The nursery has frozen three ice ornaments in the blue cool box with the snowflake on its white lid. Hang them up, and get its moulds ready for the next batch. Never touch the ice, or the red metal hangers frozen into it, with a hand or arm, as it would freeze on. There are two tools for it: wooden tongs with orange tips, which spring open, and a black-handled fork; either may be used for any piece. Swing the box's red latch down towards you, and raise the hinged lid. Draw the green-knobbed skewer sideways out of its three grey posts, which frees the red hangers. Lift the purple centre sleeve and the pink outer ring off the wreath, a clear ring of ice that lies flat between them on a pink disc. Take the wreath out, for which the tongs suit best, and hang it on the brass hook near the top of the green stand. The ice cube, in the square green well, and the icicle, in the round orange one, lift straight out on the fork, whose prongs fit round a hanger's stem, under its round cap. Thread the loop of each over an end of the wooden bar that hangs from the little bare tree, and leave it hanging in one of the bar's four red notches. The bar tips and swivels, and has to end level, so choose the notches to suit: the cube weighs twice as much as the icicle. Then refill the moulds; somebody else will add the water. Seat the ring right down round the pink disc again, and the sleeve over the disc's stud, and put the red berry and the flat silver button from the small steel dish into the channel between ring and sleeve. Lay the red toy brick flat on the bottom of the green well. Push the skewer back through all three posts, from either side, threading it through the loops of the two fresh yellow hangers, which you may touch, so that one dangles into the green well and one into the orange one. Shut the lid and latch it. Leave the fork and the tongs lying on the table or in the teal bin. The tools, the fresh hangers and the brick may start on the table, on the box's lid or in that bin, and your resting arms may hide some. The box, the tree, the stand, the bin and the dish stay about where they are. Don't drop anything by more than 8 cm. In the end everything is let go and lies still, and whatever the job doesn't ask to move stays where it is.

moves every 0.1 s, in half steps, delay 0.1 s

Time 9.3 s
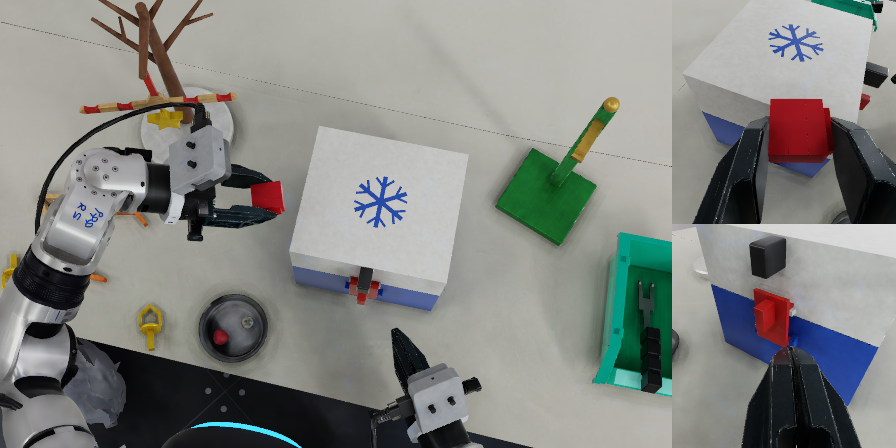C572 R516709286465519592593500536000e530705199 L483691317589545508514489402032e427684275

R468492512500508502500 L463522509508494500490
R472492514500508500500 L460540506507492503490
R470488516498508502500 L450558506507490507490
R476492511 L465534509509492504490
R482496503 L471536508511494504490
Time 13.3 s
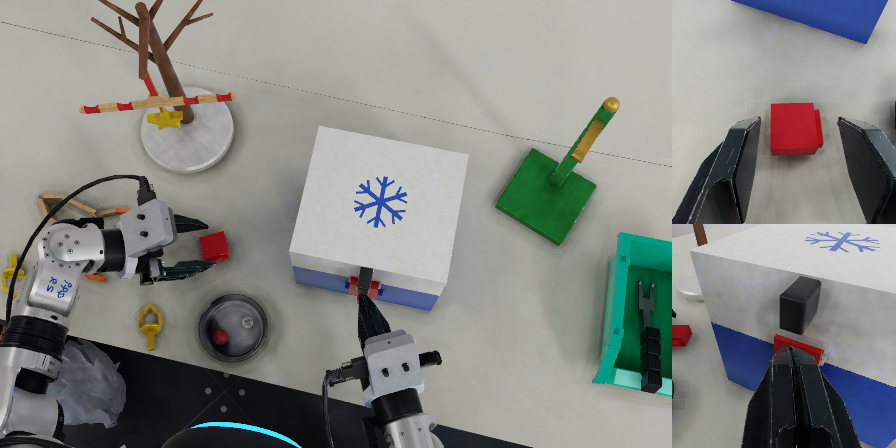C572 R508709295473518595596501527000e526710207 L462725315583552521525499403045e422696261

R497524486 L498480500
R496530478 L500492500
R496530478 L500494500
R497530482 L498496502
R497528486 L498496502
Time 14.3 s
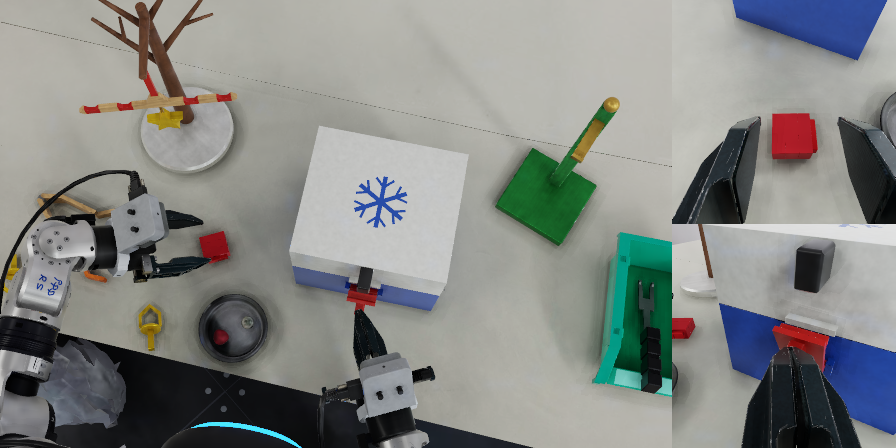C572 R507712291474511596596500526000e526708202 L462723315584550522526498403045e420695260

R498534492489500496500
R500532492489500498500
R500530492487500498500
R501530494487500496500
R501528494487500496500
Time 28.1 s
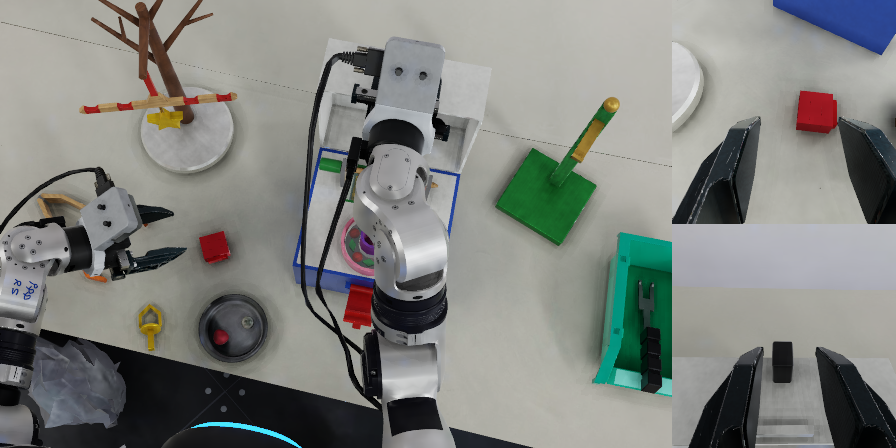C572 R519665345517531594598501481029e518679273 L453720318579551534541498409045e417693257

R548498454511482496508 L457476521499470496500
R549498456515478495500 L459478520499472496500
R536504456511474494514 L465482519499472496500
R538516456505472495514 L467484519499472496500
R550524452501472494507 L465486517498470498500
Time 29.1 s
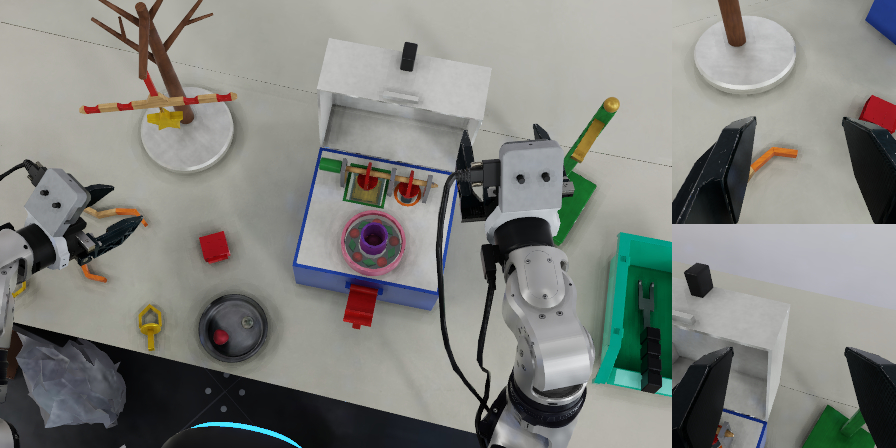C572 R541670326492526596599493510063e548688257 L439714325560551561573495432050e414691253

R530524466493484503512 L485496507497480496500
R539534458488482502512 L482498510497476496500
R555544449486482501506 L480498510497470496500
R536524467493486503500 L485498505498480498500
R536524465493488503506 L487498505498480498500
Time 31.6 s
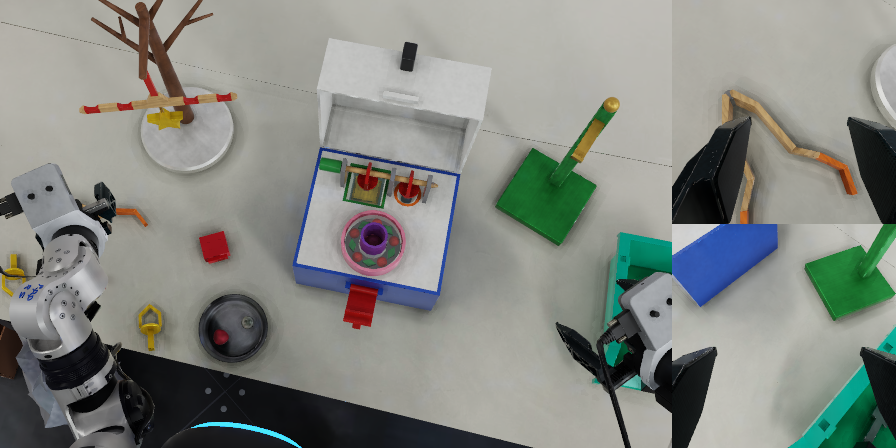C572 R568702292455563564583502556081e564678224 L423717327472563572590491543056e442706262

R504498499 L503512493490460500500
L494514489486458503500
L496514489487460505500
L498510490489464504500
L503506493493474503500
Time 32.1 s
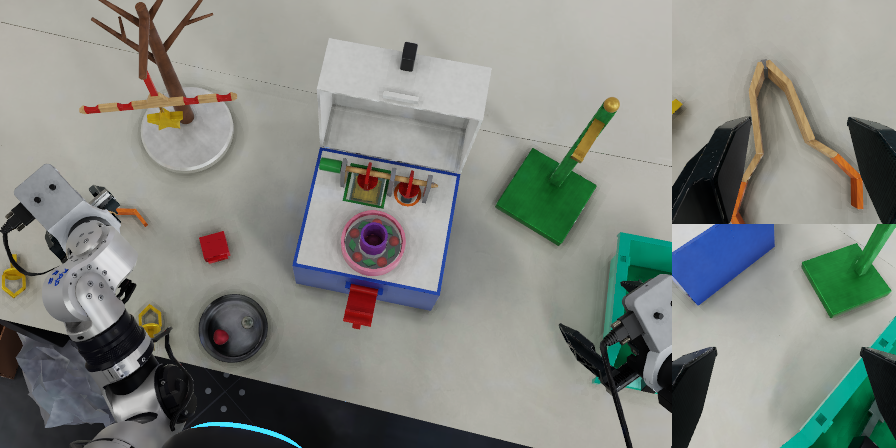C572 R569702292456563565584502555081e564678224 L422721325453570553571494571056e453705266

L504504497493478503500
L507504497493478503500
L510502500494484503500
L509500502497488505500
L509496504497490505500
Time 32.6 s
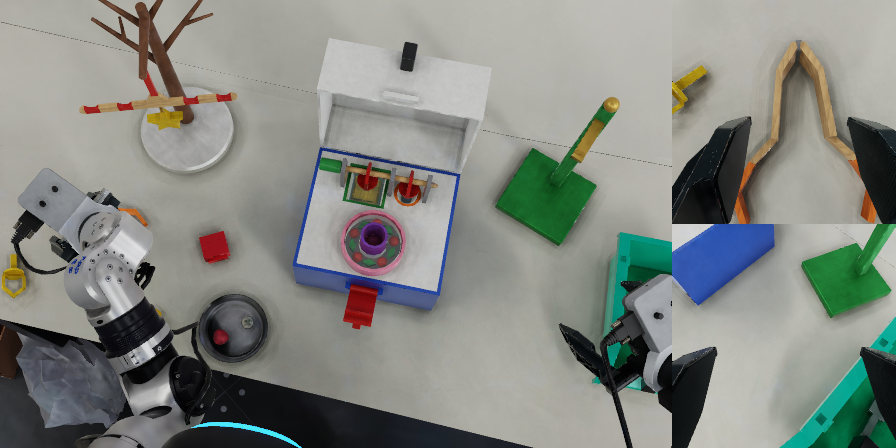C572 R569702292456563565584502555081e564678224 L420724322444573538555499584056e458703268

L512494508499496504500
Re502490498 L512490510
Re502490498 L512488510503504504500
L512488510503506504500
R498506498 L514488511503506504500
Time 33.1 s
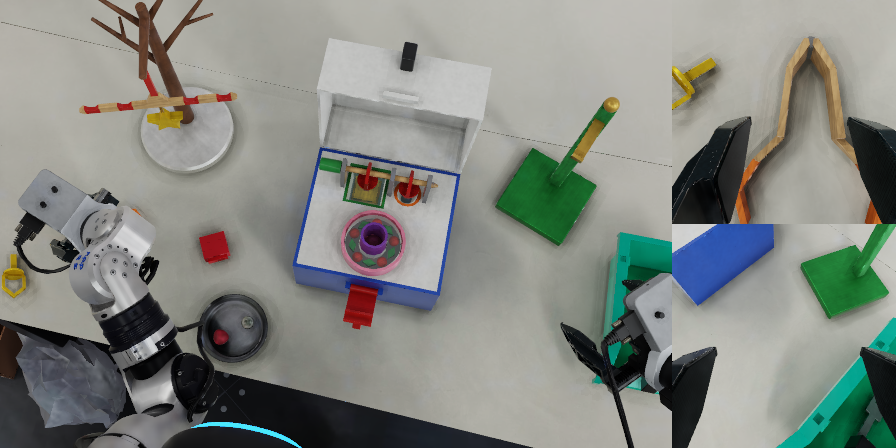C572 R569701292456563564583502555081e565677224 L420725321442574533550501586056e458702268

R500504498 L512488510503506504500
L507492507
L503496504
hold
hold
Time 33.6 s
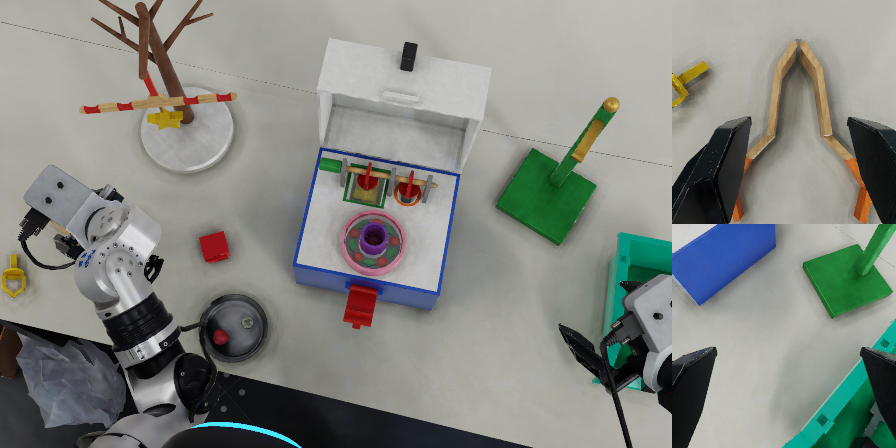C572 R569702291456562564583502555081e565677224 L422723322441573535552501585056e459702268

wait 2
L493514505
L488528511498498502500
L485530509
L485526507
L485522505
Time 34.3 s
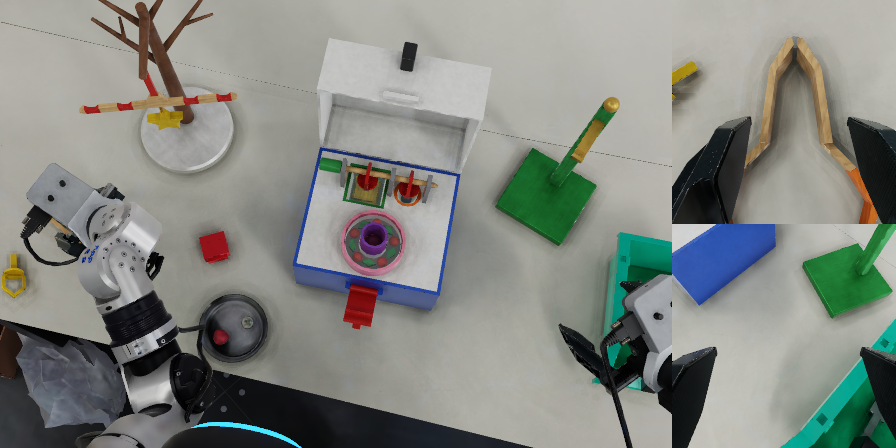C572 R569702291456563564583502555081e565677224 L421727324441573535552501585056e457703268

L484522503
L488516500
L488514500
L486514503
L486516501
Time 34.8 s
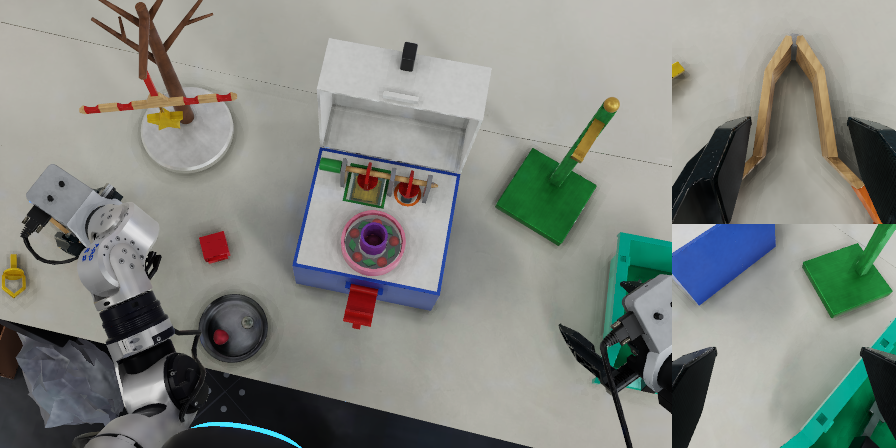C572 R569702291456563564583502555081e565677224 L419731325441573535552501585056e456703268

L486516501
L487512498
L489506498
L493504497
L493502497500498502475
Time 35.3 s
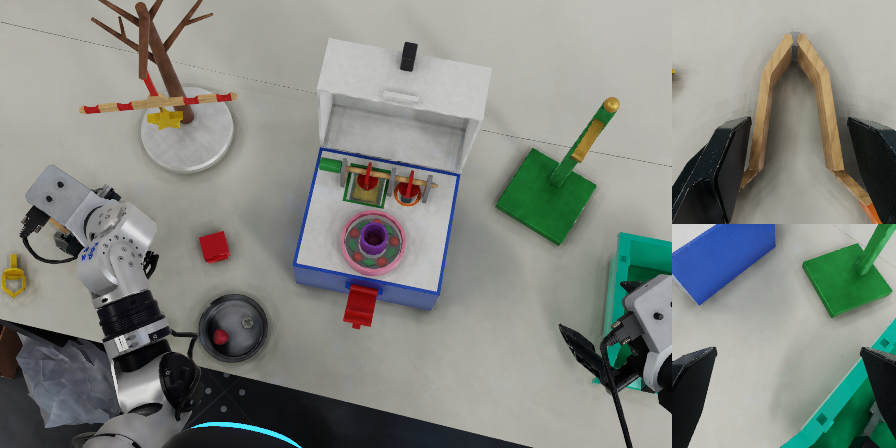C572 R569702291456563564583502555081e565677224 L418733326441573535552501585056e454703269

L493500497500498502475
L493502497500498500487
L495502497
L495502497
L495502497
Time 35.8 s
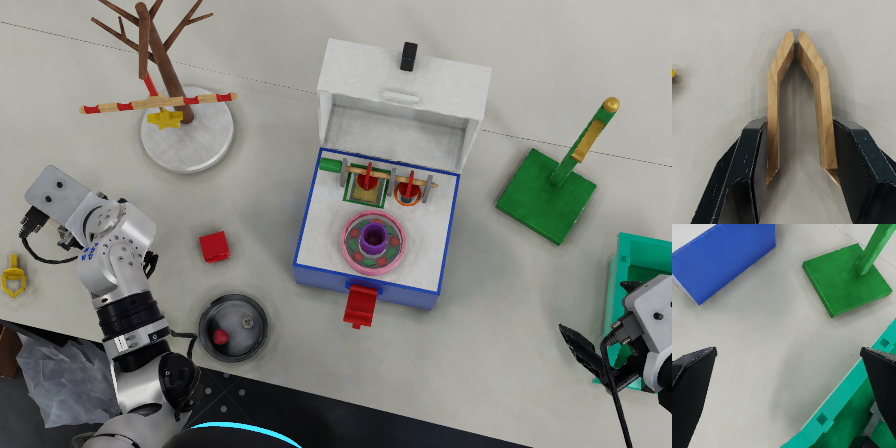C572 R569702291456563564583502555081e565677224 L417733326441573535552501585033e454703269

L498502498
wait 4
L500478498
L500454498
L516442499504512501500
L535446501510524500500
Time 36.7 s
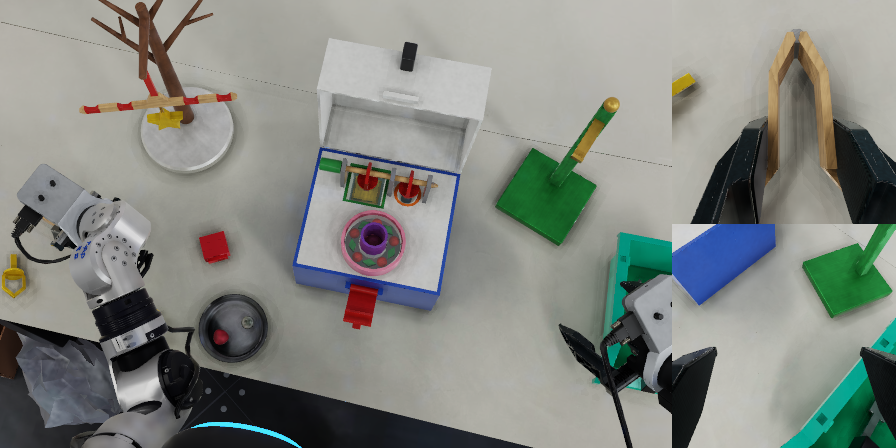C572 R569702291456563564583502555081e565677224 L417728325441573535552502585033e455703268

L553460498512536500500
L563472498514544499500
L569476499516548499500
L573474500518550497500
L575472500518550497500
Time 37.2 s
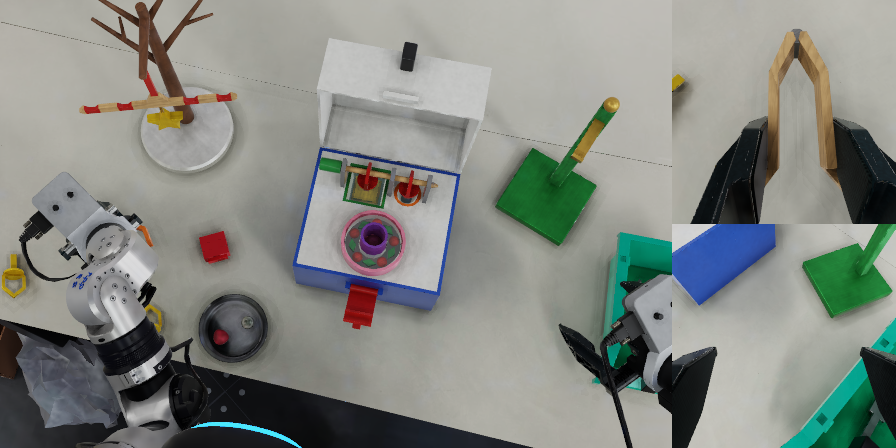C572 R569702291456563564583502555081e565677224 L426723323451569553572497570033e456707263

L577472495518548497500
L578472495518548497500
L578470493517548495500
L580468491517548495500
L579468487515548495500
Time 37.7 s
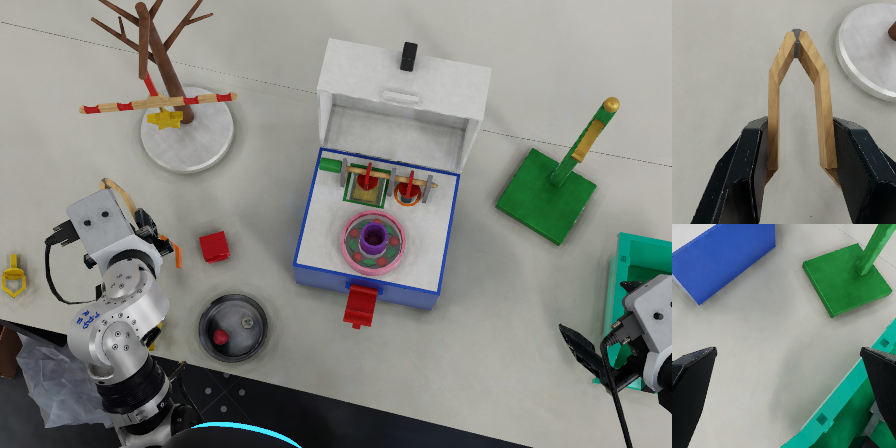C572 R569702291456563564583502555081e565677224 L440718321474563574591489541033e454710256

L581468484515548495500
L580466482516548497500e474508483
L581466478516546497500e473506485
L587462477517548495500
L589460475517548493500
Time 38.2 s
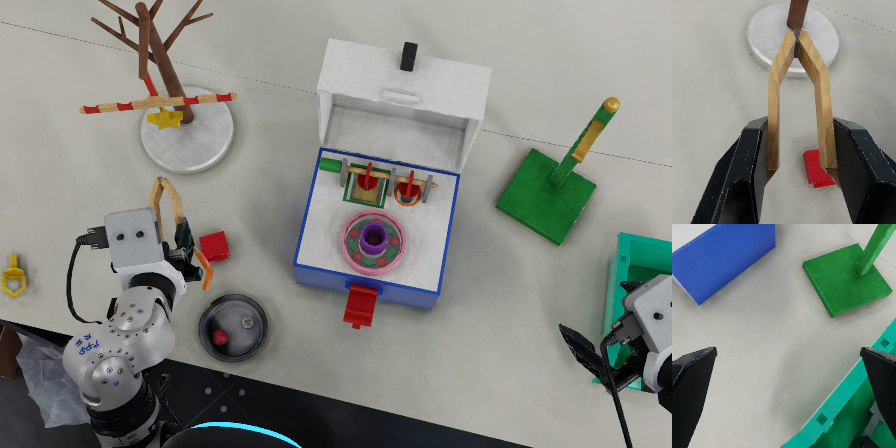C572 R569702291456563564583502555081e565677224 L455711317502554584599485507033e451711253

L584462472515546495500
L559476476509532496500
L556478475508530498500
L564476471510532500500
L558478474508530498500
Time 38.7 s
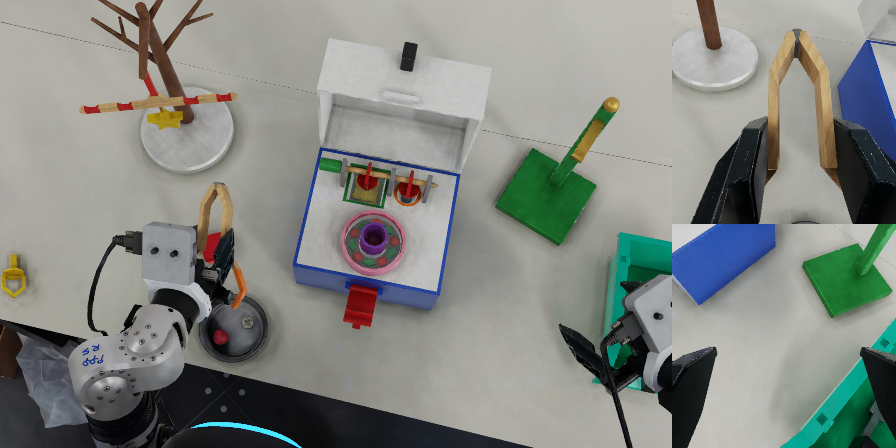C572 R569702291456563564583502555081e565677224 L469705313526545585597485479033e449711253

L560474472508530498500
L565472469510532500500e491494516
L561478470508530498500
L563476467506530499500
L568472464508532498500
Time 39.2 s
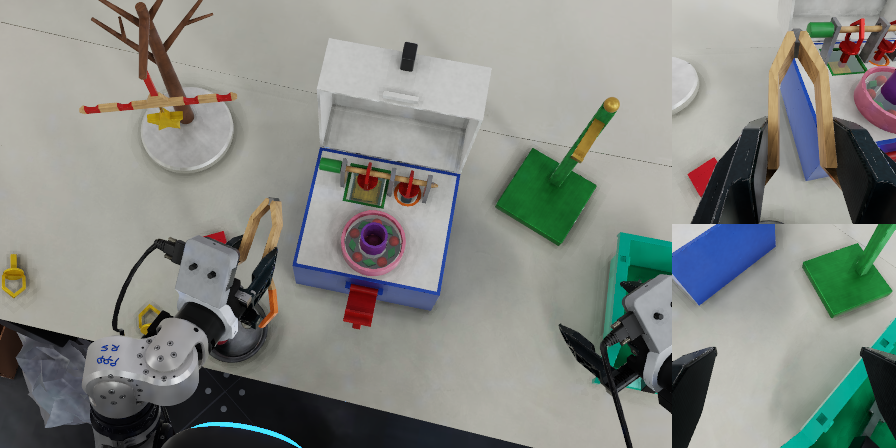C572 R569702291456563564583502555081e565677224 L483698307545539580589489456033e447710256

L565480465506532501500e485488525
L564484463505530503500e477484529
L570480460504532501500
L570480460502530498500
L564486461503528504500
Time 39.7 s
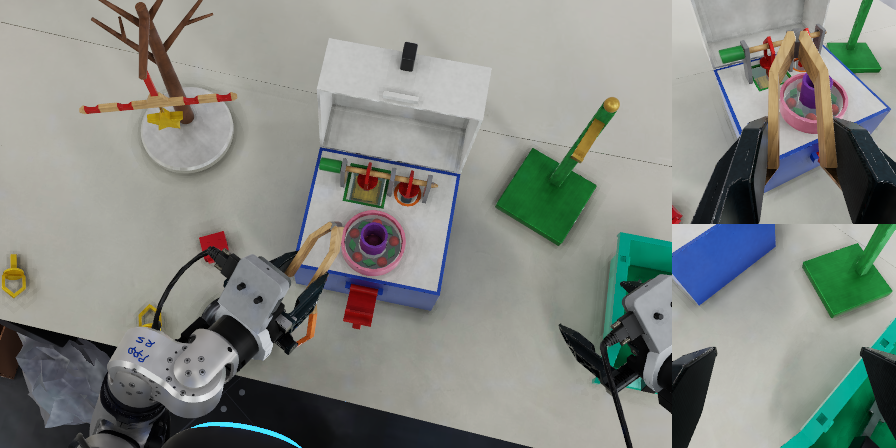C572 R569702291456563564583502555081e565677224 L496694299561536571577496436033e446707262

L568486460503530506500e506472542
L562488464501528506500e500468543
L564494461499528506500
L569496456497530507500
L560496464499526506500
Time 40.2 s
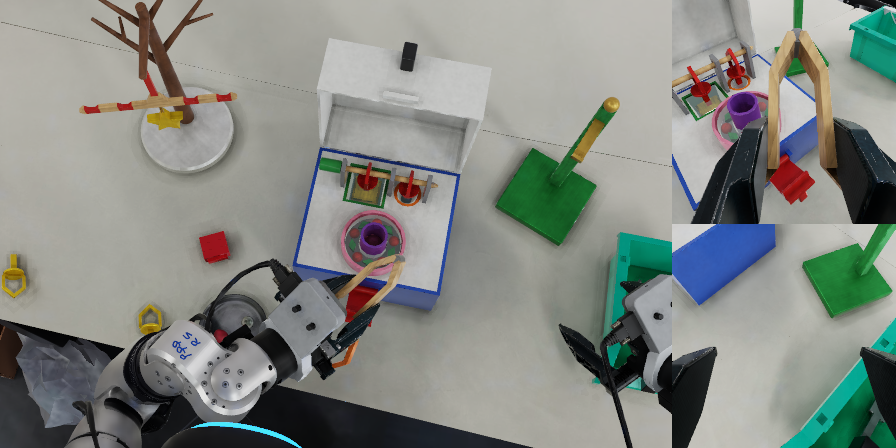C572 R569702291456563564583502555081e565677224 L510691291573537557560503420033e450701270

L560502464500528510500e526470530
L564506463500530512500e528464529
L555506471500524508500
L554514475496522511500
L560518472498526513500
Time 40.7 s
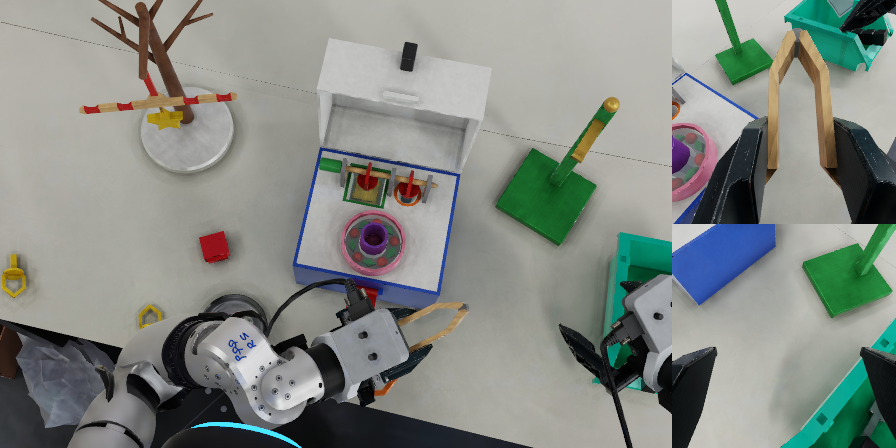C572 R569702291456563564583502555081e565677224 L524692282581544539540508409033e457695276

L549512480500522510500
L546524485498522513500
L552534484497526515500
L540526488496518511500
L534534496496518511500e512476512
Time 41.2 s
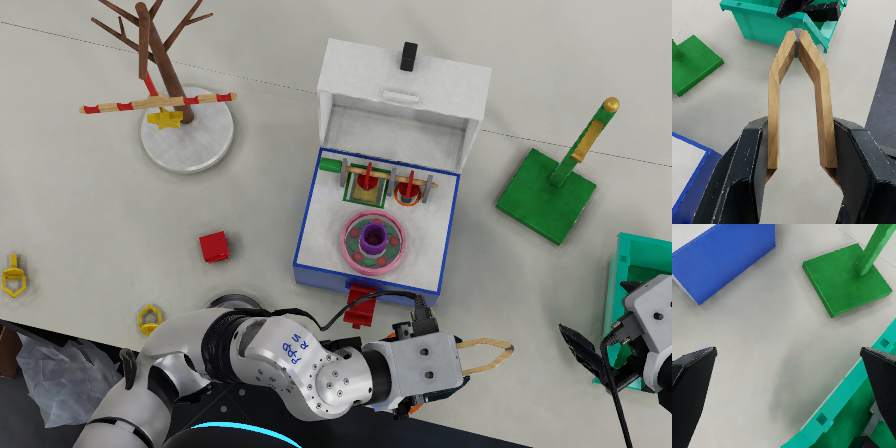C572 R569702291456563564583502555081e565677224 L534700276581555520518510402033e464691277

L538544495492524514500e513472514
L534536497494520511500
L528544507494516509500
L525552505492520510500
L522544508495516507500
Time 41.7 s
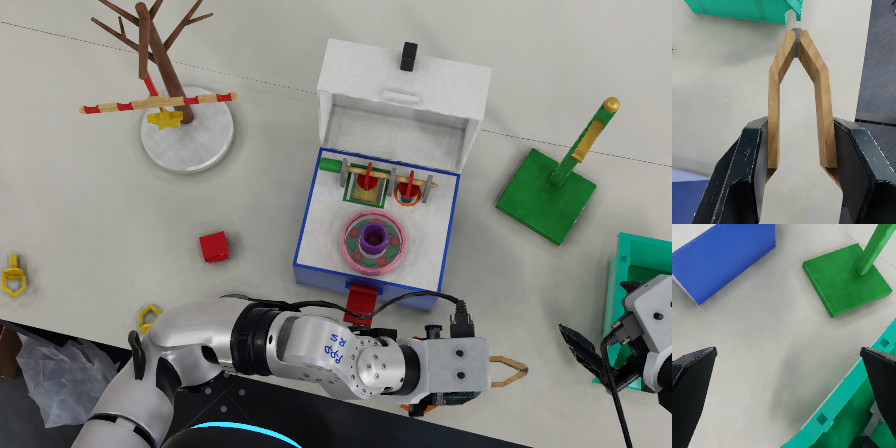C572 R569702291456563564583502555081e565677224 L540713274574567501497505400033e466686279

L519546515496514509500
L520544510493516507500
L521542512495514507500
L516534511496508503500
L516524507
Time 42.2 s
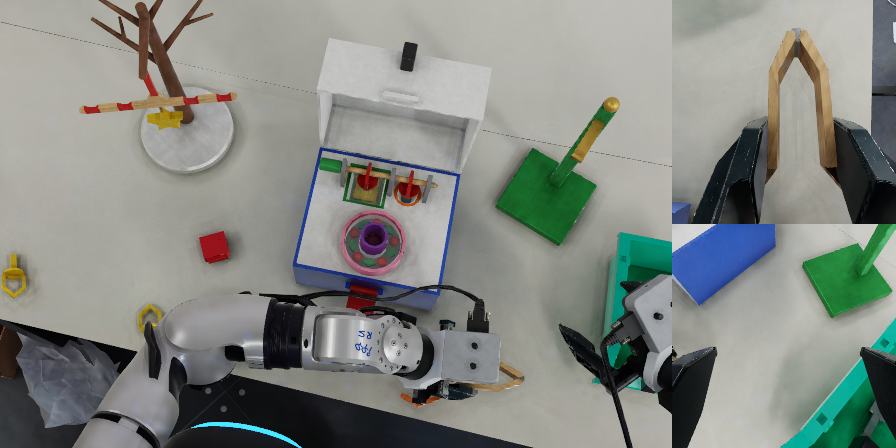C572 R569702291456563564583502555081e565677224 L541725275567573491487500401033e469685279

L516514507499502496500
L515510503
L513504504
L513500502
L513500502
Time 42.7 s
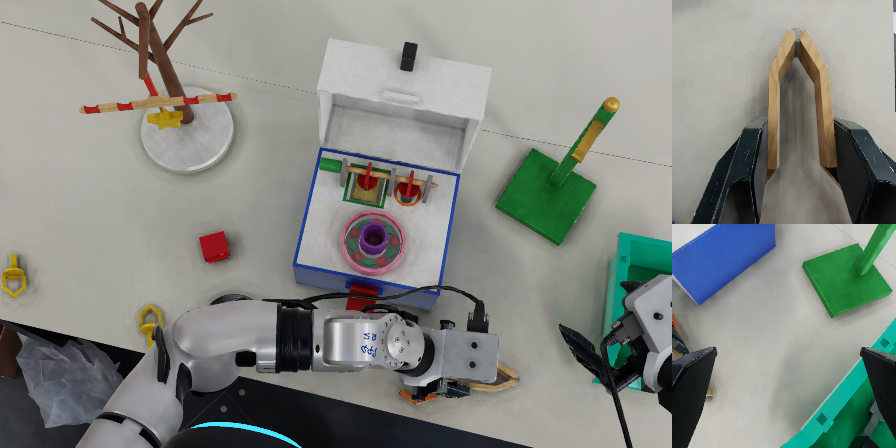C572 R569702291456563564583502555081e565677224 L542732276566575490485500401033e470686277

L515500501
L515500501
L513498502
L510496500
L508494500
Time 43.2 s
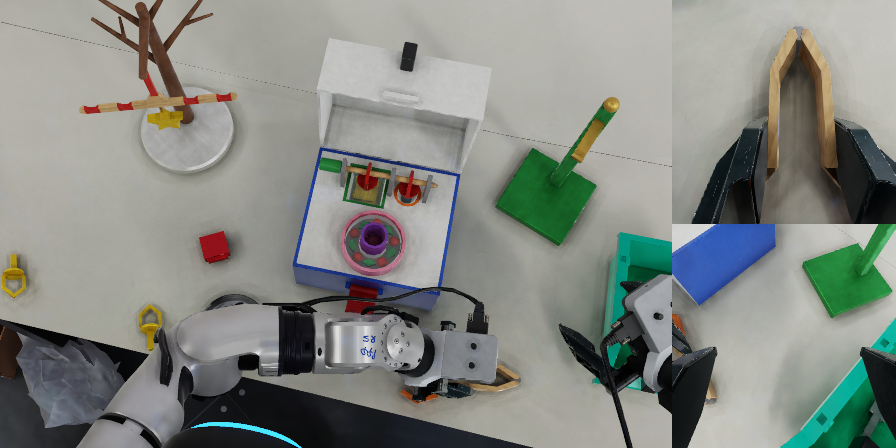C572 R569702291456563564583502555081e565677224 L542734276567573490485500401033e471687276

L508494500498500498527
L508494498498500498527
L508492500498500498514
L508490500
L507490503
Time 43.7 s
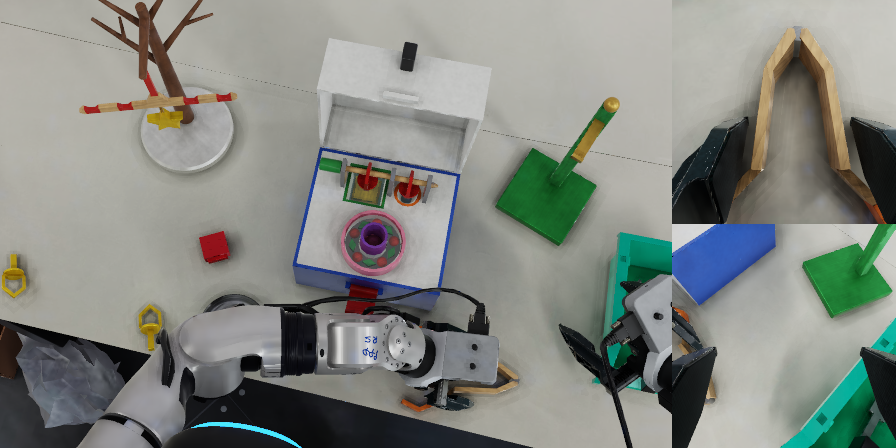C572 R569702291456563564583502555081e565677224 L543734276567574489484499401059e471687276

L504492501
L504494501
L502496502
hold
hold
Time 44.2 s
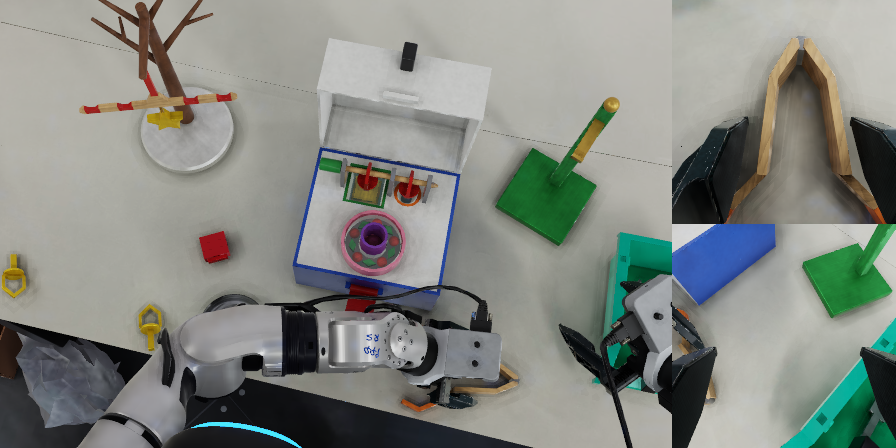C572 R569702291456563564583502555081e565677224 L543733276567573489485499401059e471687276

hold
L494476501
L488454502
L484432501499500494500
L484424501498498488500
L483414507497500474500
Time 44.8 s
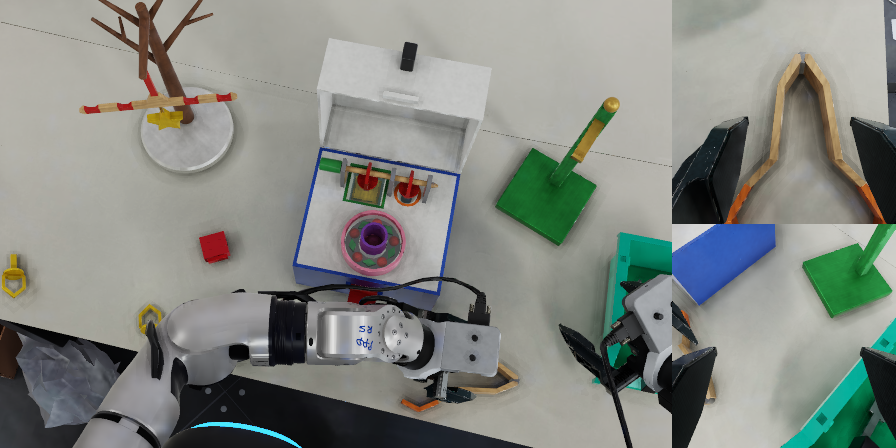C572 R569702291456563564583502555081e565677224 L541723278570571490485502401059e467684280

L486408513497500464500
L482406524494498456500
L479404528491498453500
L473408538485494454494
L469410541481494455494
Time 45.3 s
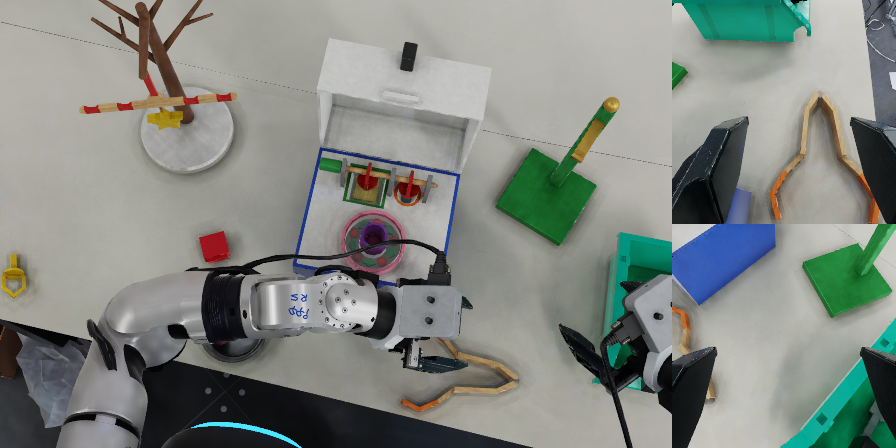C572 R569702291456563564583502555081e565677224 L536707285586551492489503401058e455684283

L464418546476490458494
L458424549474486460500
L458432549470482463495e460522483
L457436549469480465500e466520482
L457444549470476469500
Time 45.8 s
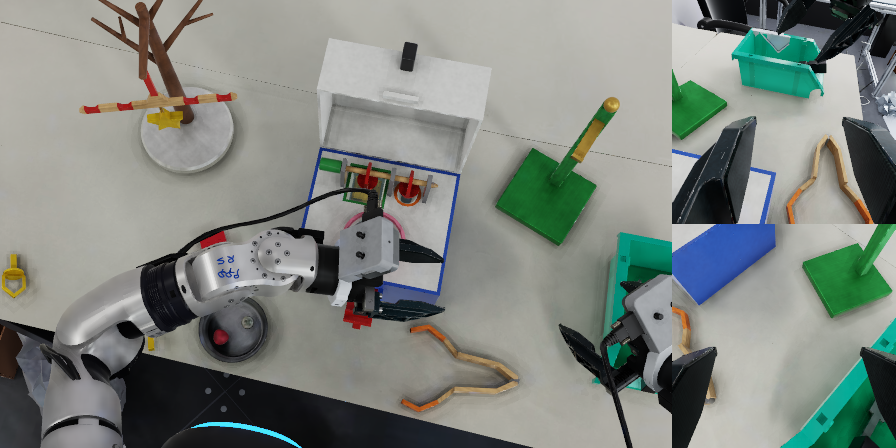C572 R569702291456563564583502555081e565677224 L527692296597523495499486401049e443687281

L455452550468476474500
L458458545469474475495
L458464545467472478495
L457472541466472480495
L458476537466472482500
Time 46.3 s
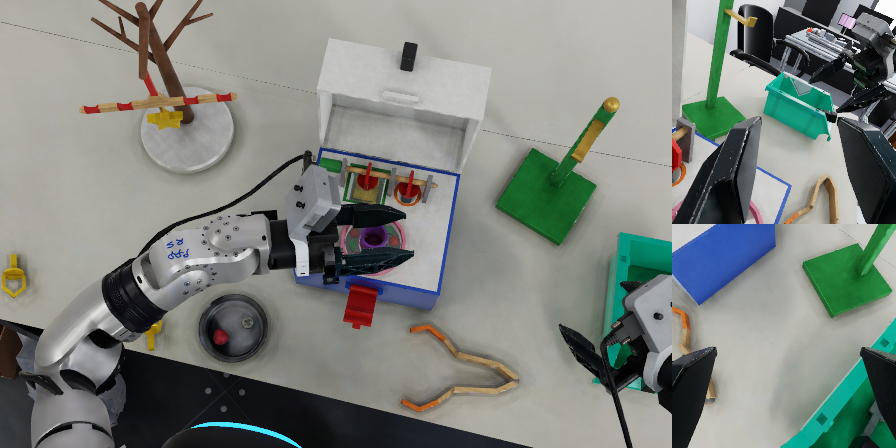C572 R569702291456563564583502555081e565677224 L518684306599506513514463408043e437690277

L462480534466470484500
L463484532469470486500
L465488529467470486500
L466492527467468486500
L468492524469468486494
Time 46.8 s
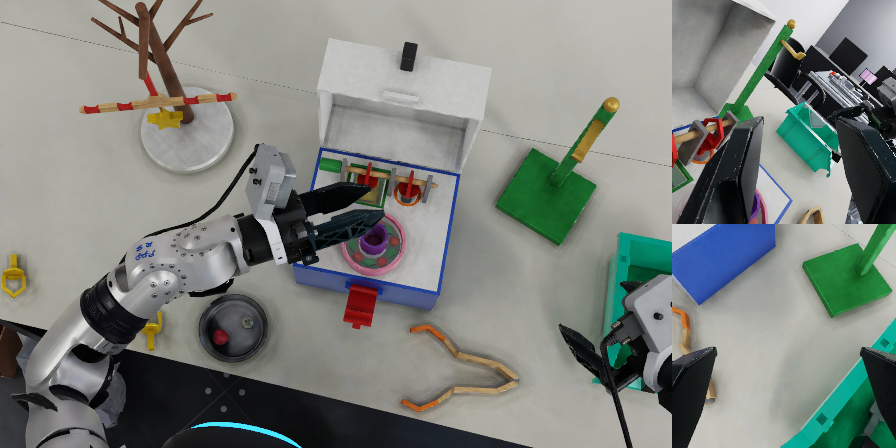C572 R569702291456563564583502555081e565677224 L510682314593502536530440426041e434694273

L472496522469468486494
L473500519469468488500e516532479
L475502517467468488500e524534479
L475506517469468490500
L476510515470468492500
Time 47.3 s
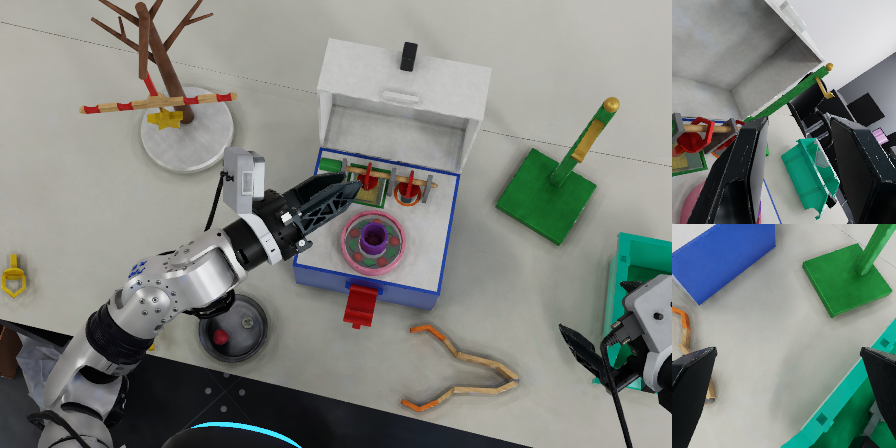C572 R569702291456563564583502555081e565677224 L504682319581505558540422451036e437700269

L480514512469468490500
L482516510468470490500
L483520509468470490500e545526479
L485522509468468490500e551524478
L485528509470468492500
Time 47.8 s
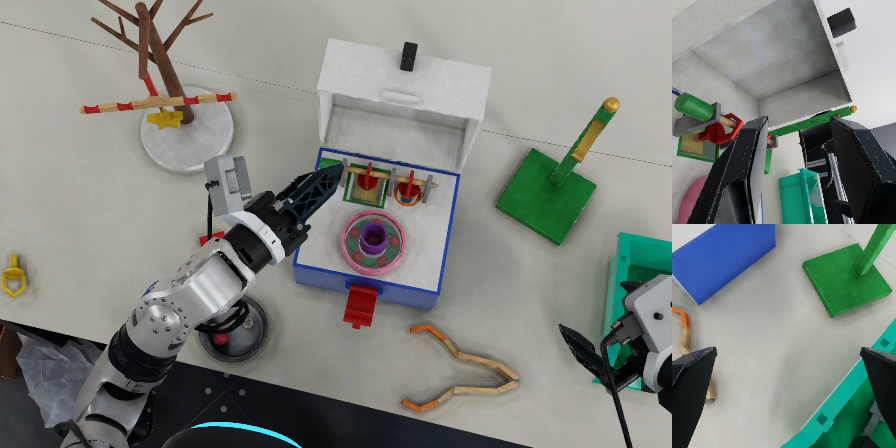C572 R569702291456563564583502555081e565677224 L500685323564516575540410485036e445705265

L482528510470466494500
L489530504470468492500
L494532501470470492500
L498534500469472490500
L500538502468472490500
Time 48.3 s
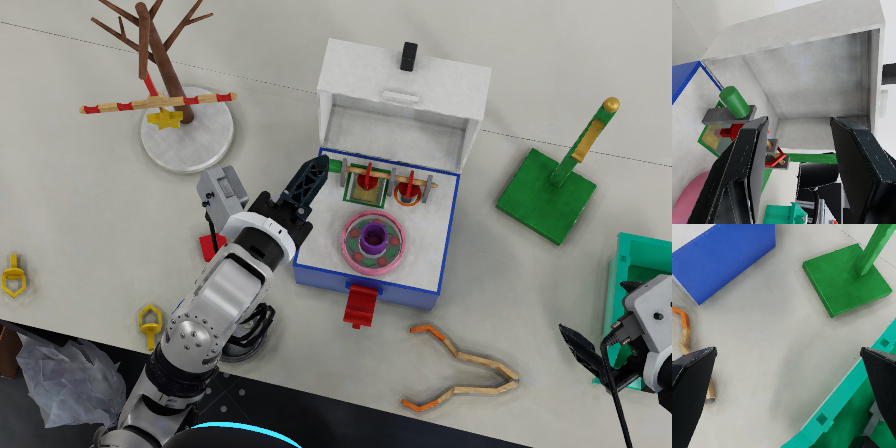C572 R569702291456563564583502555081e565677224 L496690326544531584532407517036e455707262

L502536502469474490500
L504532499474478493500
L506526499481484496500
Re500500500 L507514497491492498500e512498498
L509512494491494498500
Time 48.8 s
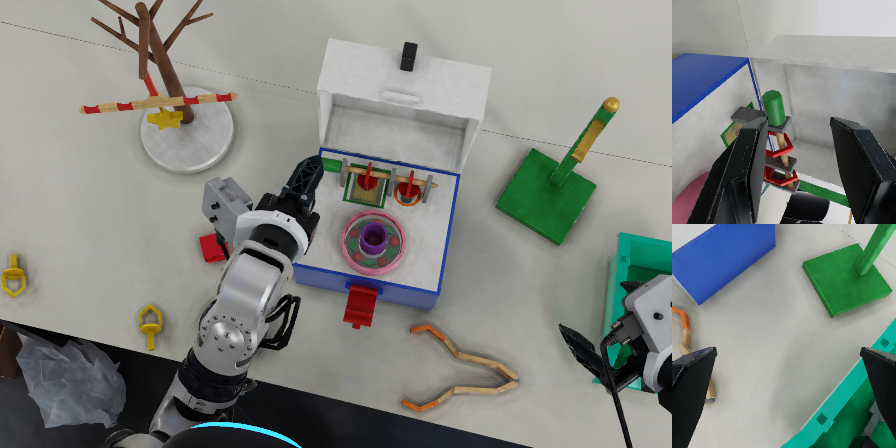C572 R569702291456563564583502555081e565677224 L495696327531544584519410539036e463707260

Re500500500 L511506494e502498502
L511510494494496499500
L511512494491494498500
Re500500500 L511510494494496499500e506498501
L513506493496500499500
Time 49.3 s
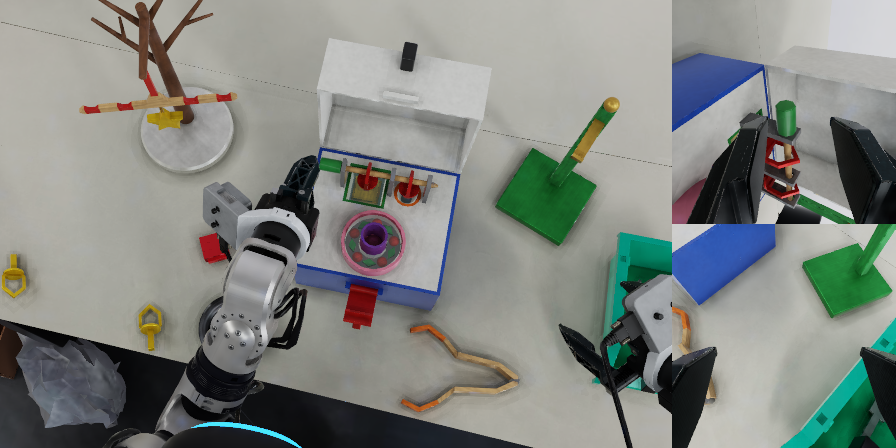C572 R569702291456563564583502555081e565677224 L494699328527548583513412546036e464706260

L513508493494500499500
Re500500500 L515506493e502498502
L513506493496498499500
L511504494
L513502493
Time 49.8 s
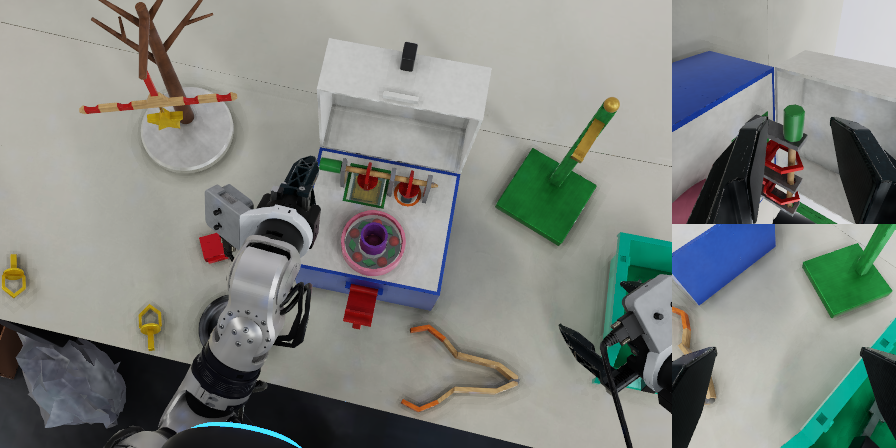C572 R569702291456563564583502555081e565677224 L494700328524552582509414551036e465706261

L515498493502506502500
L515496491502506502500
L517496491502506502500
L517496491502506502500
L513498493
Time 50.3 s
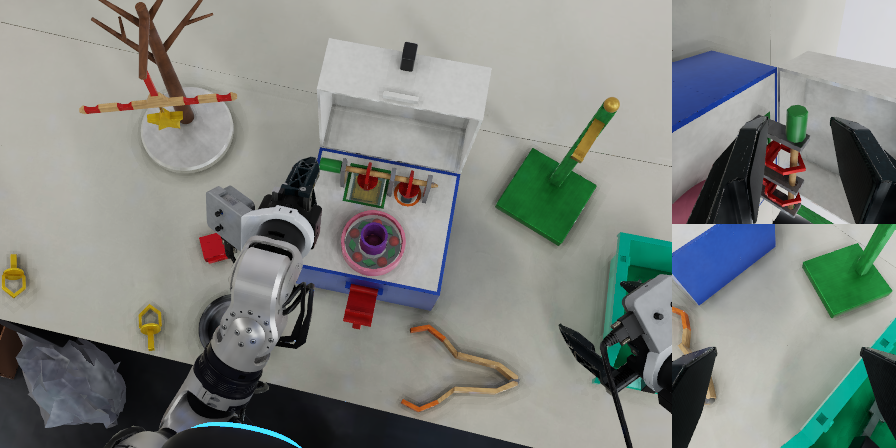C572 R569702291456563564583502555081e565677224 L494701328524552582509415551036e465706261

L506498497
hold
hold
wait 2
L514508510
L528516521502502500500
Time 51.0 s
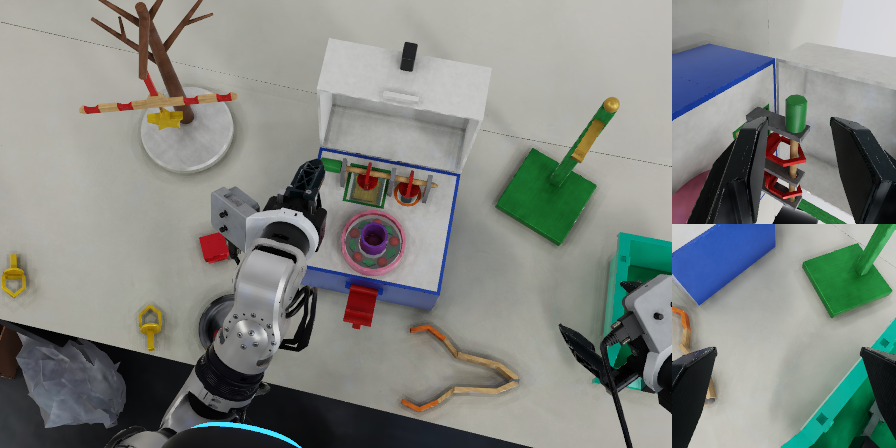C572 R569702291456563564583502555081e565677224 L496700327525551582510414550036e465705261

L526522530
L518524531
L510516520
L504510509
L500502502500500498464
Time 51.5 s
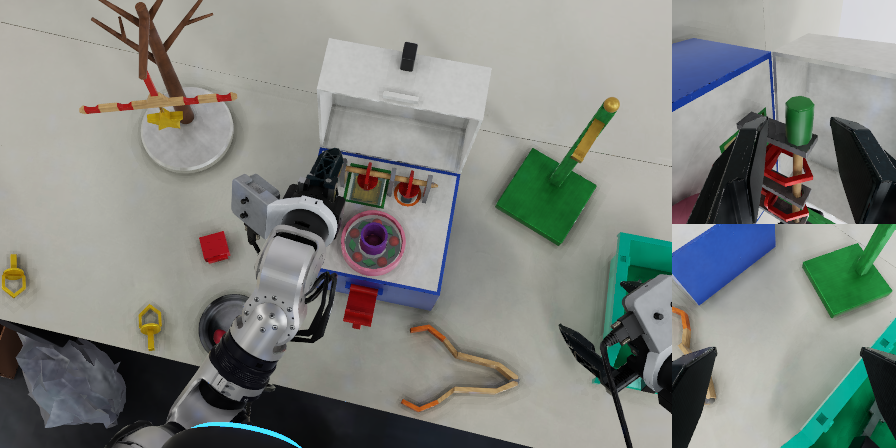C572 R569702291456563564583502555081e565677224 L500704332525550583512414549036e467704262

L500500502500500498464
L500500502500500498480
L500500500498500498486
L500500500500500498487
L500500500500500500487
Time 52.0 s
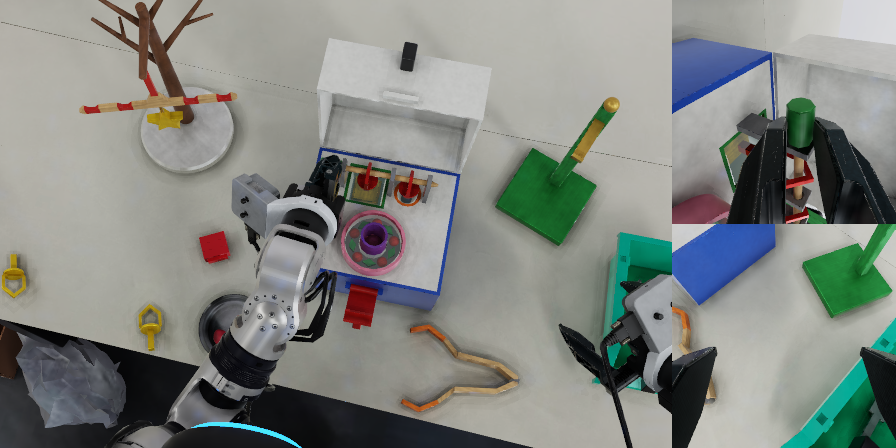C572 R569702291456563564583502555081e565677224 L500704332526550583511414549014e467704262

L485498505
L467498508
L445498511
L433498513
L427498514
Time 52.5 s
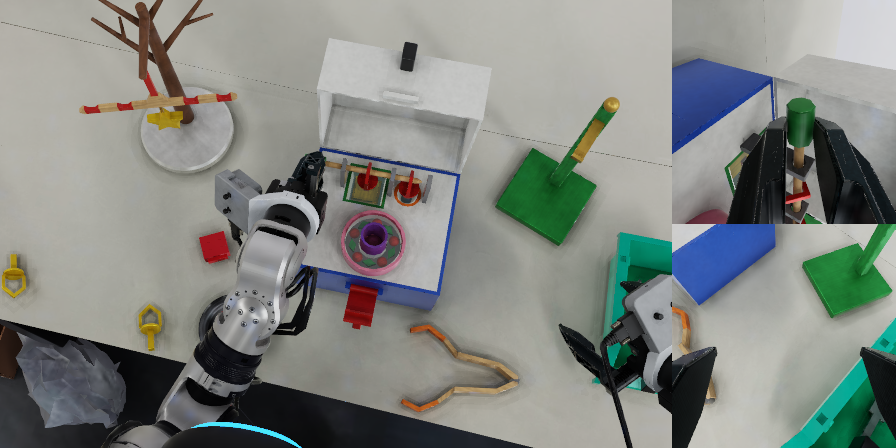C572 R569702291456563564583502555081e565677224 L492704334526550583511414549014e463705263

L429498514
L453498509
L461498508
L461500508
L457498510
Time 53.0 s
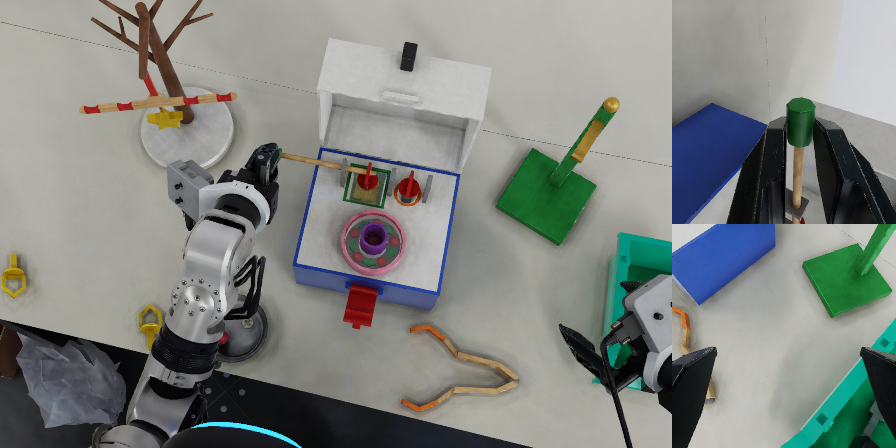C572 R569702291456563564583502555081e565677224 L481704336526550582511414549014e455706264

L465500507
L471500506e498502498
L474498505e504502497
L473498505
L474498505
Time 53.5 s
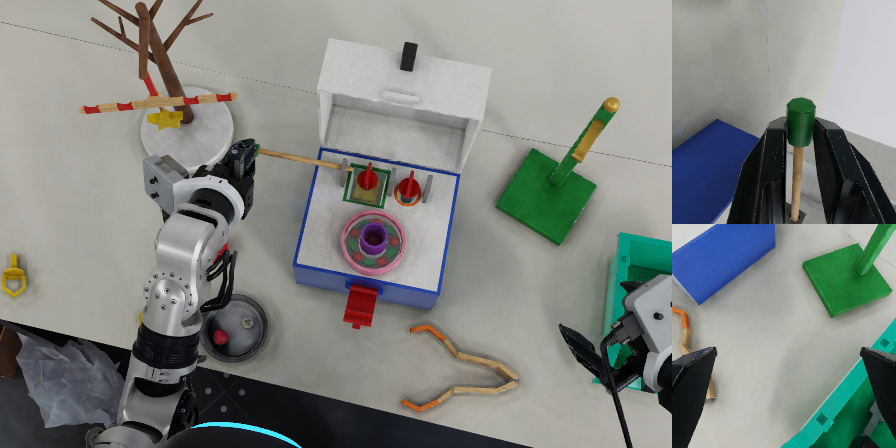C572 R569702291456563564583502555081e565677224 L476704337528550582510414550014e453706264

L476500505
L478500504
L484500503e506500499
L490502502e510500498
L490502502
